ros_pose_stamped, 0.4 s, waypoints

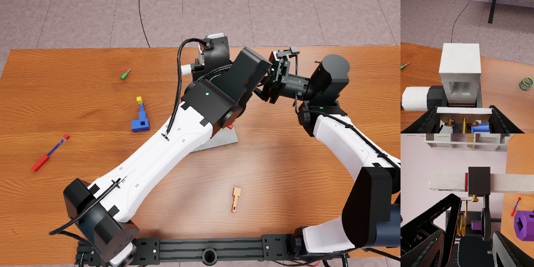R 412 -96 301, 30 95 -1, 2 -2 -100, 39. L 424 4 322, 85 17 -49, 20 -98 1, 39. Camera 58 35 795, 37 -1 -93, -2 -100 1
right_pose: {position: {x: 0.4119, y: -0.0960, z: 0.3007}, orientation: {x: -0.704, y: 0.100, z: -0.113, w: 0.694}}
right_gripper: {position: 0.0387}
left_pose: {position: {x: 0.4240, y: 0.0041, z: 0.3220}, orientation: {x: -0.860, y: -0.090, z: -0.501, w: 0.049}}
left_gripper: {position: 0.0392}

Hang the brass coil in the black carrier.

right_pose: {position: {x: 0.4121, y: -0.0962, z: 0.3008}, orientation: {x: -0.705, y: 0.101, z: -0.113, w: 0.693}}
right_gripper: {position: 0.0384}
left_pose: {position: {x: 0.4277, y: 0.0077, z: 0.3151}, orientation: {x: -0.856, y: -0.098, z: -0.503, w: 0.060}}
left_gripper: {position: 0.0000}
